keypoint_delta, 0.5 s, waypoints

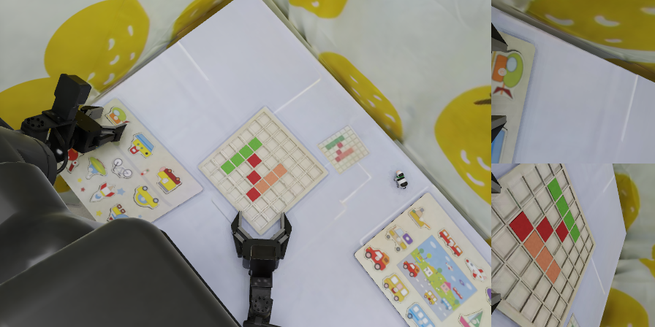R 36 816 31, 4 44 90, 100 0 -4, 88. L -309 777 239, 32 82 46, 82 -1 -57, 61. Camera 831, 0 98 18, 100 0 0

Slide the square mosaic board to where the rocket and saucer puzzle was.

R451501590512498499484498501 L438493480466494543502494497
